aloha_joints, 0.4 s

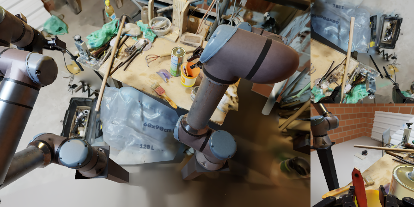R joints 58 -74 104 -70 -50 30, 470 -245 183, -16 85 -50, 99 17 -2, 44. L joints 73 -126 112 -102 -82 -15, 372 371 426, 47 1 -88, 0 100 1, 87. Camera -177 -30 962, 47 -1 -89, -5 -100 -2
[1.276, -2.199, 1.959, -1.783, -1.423, -0.255, 1.00, 1.004, -1.297, 1.816, -1.225, -0.879, 0.527, 0.50]

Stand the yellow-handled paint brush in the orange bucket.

[1.276, -2.199, 1.959, -1.783, -1.423, -0.255, 1.00, 0.998, -1.307, 1.800, -1.202, -0.882, 0.521, 0.50]
